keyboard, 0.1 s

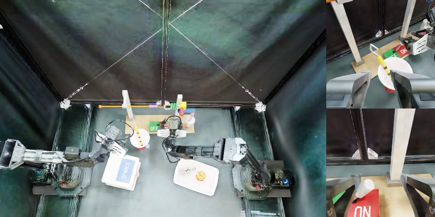R 66 1160 508, 2 35 94, 100 2 -3, 61. L -169 1021 365, 45 57 69, 84 1 -55, 29. Camera 1242, 2 89 45, 100 -2 0

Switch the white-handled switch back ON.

R> x1
